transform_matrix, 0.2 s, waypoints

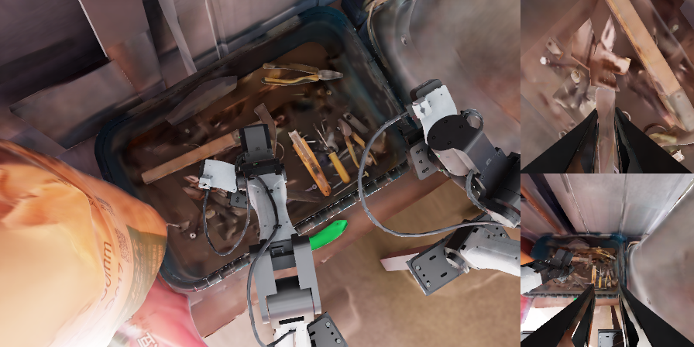R 248 -150 1171, 70 0 -71, 0 -100 0, 35. L 357 118 776, 20 26 -95, 77 -64 -1, 23. Camera 164 174 2222, 13 -8 -99, -52 -85 0
right matrix: 0.715 -0.002 0.699 0.248 -0.002 -1.000 -0.001 -0.150 0.699 -0.001 -0.715 1.171; gripper: 0.035
left matrix: 0.604 0.772 0.197 0.357 0.727 -0.635 0.260 0.118 0.326 -0.014 -0.945 0.776; gripper: 0.023

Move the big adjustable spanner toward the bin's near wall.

right matrix: 0.714 -0.002 0.700 0.248 -0.002 -1.000 0.000 -0.150 0.700 -0.001 -0.715 1.171
left matrix: 0.627 0.749 0.213 0.363 0.704 -0.663 0.255 0.117 0.332 -0.010 -0.943 0.741; gripper: 0.000
